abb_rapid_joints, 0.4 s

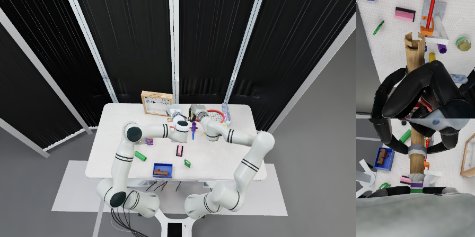R joints 74 -48 49 -109 51 54 -84, 466 -84 316, -10 58 -81, 99 13 -3, 19, tips -15 99 106, -32 118 133, -29 87 77, -41 86 60, -60 81 54. L joints -123 -71 -27 -75 -73 79 88, 460 -11 317, -1 -33 -94, 99 10 -5, 32, tips 17 93 113, 42 119 139, 36 84 80, 49 85 63, 64 81 53. Camera -173 -37 1255, 56 2 -83, 3 -100 -1
T_ROB_R: MoveAbsJ [73.5,-48.4,48.9,-109.3,50.7,53.5,-83.7], vmax, fine, tool0;
T_ROB_R: g_MoveTo 19.3;
T_ROB_R: Set_thumb [-14.7,98.6,105.8];
T_ROB_R: Set_index [-32.1,117.6,133.1];
T_ROB_R: Set_middle [-28.6,87.0,77.4];
T_ROB_R: Set_ring [-40.8,85.8,59.8];
T_ROB_R: Set_little [-59.9,81.0,54.4];
T_ROB_L: MoveAbsJ [-122.6,-70.7,-26.7,-74.7,-73.4,78.9,88.4], vmax, fine, tool0;
T_ROB_L: g_MoveTo 31.6;
T_ROB_L: Set_thumb [17.1,93.4,113.2];
T_ROB_L: Set_index [41.8,119.0,138.7];
T_ROB_L: Set_middle [35.6,84.3,80.5];
T_ROB_L: Set_ring [48.5,85.4,63.3];
T_ROB_L: Set_little [64.2,81.0,53.3];

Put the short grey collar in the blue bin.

T_ROB_R: MoveAbsJ [73.5,-48.4,48.9,-109.3,50.6,53.7,-83.7], vmax, fine, tool0;
T_ROB_R: g_MoveTo 0.0;
T_ROB_R: Set_thumb [-14.8,98.5,106.1];
T_ROB_R: Set_index [-32.1,117.1,132.9];
T_ROB_L: MoveAbsJ [-116.6,-62.2,-26.3,-87.5,-72.2,77.6,84.9], vmax, fine, tool0;
T_ROB_L: g_MoveTo 0.0;
T_ROB_L: Set_little [64.1,81.0,53.2];
